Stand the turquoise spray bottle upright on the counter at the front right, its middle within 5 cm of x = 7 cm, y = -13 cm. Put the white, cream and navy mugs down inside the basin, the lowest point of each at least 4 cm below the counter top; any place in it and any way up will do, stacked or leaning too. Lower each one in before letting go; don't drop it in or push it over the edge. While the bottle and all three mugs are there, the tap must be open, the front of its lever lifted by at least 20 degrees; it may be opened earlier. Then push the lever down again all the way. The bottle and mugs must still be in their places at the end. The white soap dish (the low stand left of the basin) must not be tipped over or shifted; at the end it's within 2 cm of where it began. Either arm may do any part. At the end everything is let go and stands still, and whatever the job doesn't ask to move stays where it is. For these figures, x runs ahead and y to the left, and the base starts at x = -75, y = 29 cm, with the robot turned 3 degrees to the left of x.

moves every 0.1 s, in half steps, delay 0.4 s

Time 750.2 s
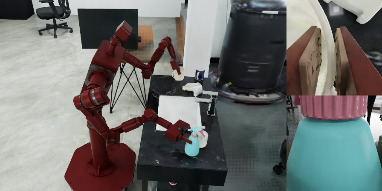C534 R571762535575501434434500425057e450788573 L572765725537593492478501402008e514761744 E500544

R422500502500514500490 L465498419
R412502503500514500490e448510501 L461498393500506502493
R408502503500516500490e447510493 L457498378502506502493e494488442
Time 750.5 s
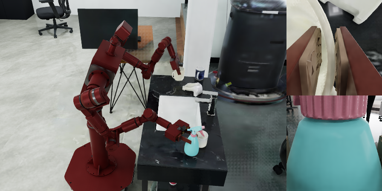C534 R570762535575500434434500425057e449788574 L571765723537592492478500403008e514761743 E500544

R406500502498516500490 L459500372502506502493e496484446
R406500504500514500490 L463504373502506504493
